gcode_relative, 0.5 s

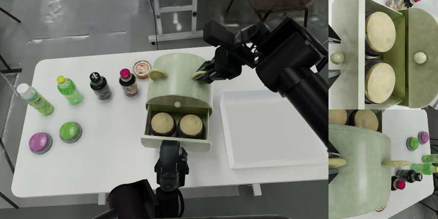R 566 -76 261, 7 64 -77, 99 -11 0, 17. L 370 15 138, 76 -7 -64, -10 -100 0, 39. Camera 150 -1 909, 43 5 -90, 0 -100 -6

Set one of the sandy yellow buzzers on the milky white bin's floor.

T1 G91 G1 X-5.9 Y-26.2 Z28.1 A0.3 B0.4 C-0.6 S43.8
T2 G91 G1 X-29.6 Y61.8 Z26.2 A0.3 B2.9 C-2.7 S44.7
